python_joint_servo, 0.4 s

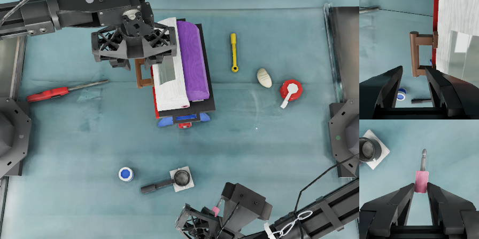R joints 32 30 -8 -16 82 153, -184 -71 79, 36 -3 -93, -45 -88 -14, 14. L joints 17 10 -1 1 83 -79, 125 91 186, 1 6 -100, 12 -99 -6, 28. Camera -155 2 783, 26 0 -97, 1 -100 0
right.servo_j([0.554, 0.519, -0.138, -0.275, 1.428, 2.668])
right.gripper.move(0.014)
left.servo_j([0.304, 0.174, -0.026, 0.009, 1.452, -1.385])
left.gripper.move(0.028)

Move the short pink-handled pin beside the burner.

right.servo_j([0.562, 0.659, -0.317, -0.275, 1.466, 2.648])
right.gripper.move(0.000)
left.gripper.move(0.030)
